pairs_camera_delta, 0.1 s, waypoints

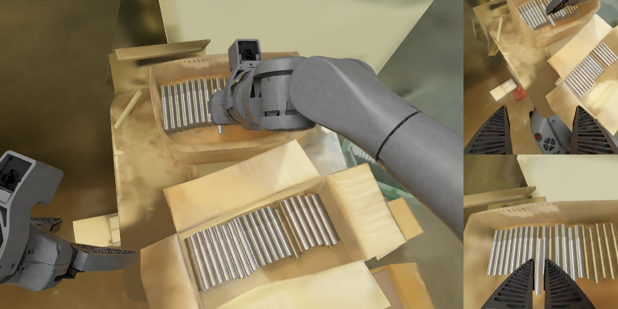R -21 -95 783, -26 -6 96, 97 -7 25, 18. L -200 125 555, 20 19 96, 92 31 -25, 119. Base. Camera 1508, 3 -32 -95

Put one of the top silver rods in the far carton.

R: position x=-3 y=+5 z=-2 rotation rx=-0.2 ry=+0.0 rz=-0.5 grip=-1 | L: position x=+0 y=+0 z=+0 rotation rx=-0.1 ry=+0.0 rz=+0.0 | base forward=+0 left=+0 turn_left=+0.0
